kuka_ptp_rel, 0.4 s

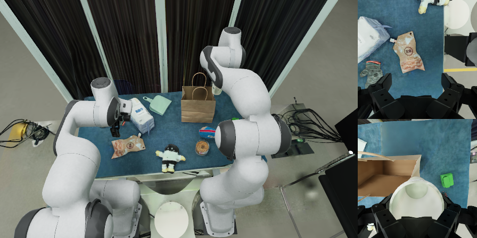R joints -3 1 1 -108 0 109 -45, 562 -267 357, -1 -1 -100, -2 -100 1, 73. L joints 0 -41 0 -154 1 112 45, 325 250 309, -1 2 -100, -100 1 1, 85. Camera -191 -11 1220, 52 -3 -85, -3 -100 2

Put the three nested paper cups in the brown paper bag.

R: PTP_REL {A1 2.25, A2 1.76, A3 2.24, A4 -0.80, A5 2.27, A6 2.84, A7 3.73}
